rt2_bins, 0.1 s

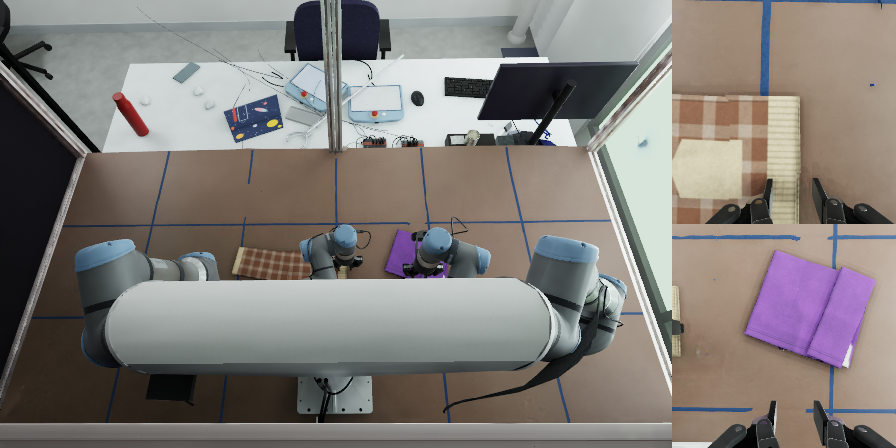R 297 -301 181, 0 0 -100, -1 -100 0, 43. L 390 -38 25, 0 0 -100, 1 -100 0, 44. Camera -163 -26 1544, 44 1 -90, -1 -100 -2

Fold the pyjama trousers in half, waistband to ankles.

0 128 128 128 128 128 128 127 128 128 128 128 128 128 243
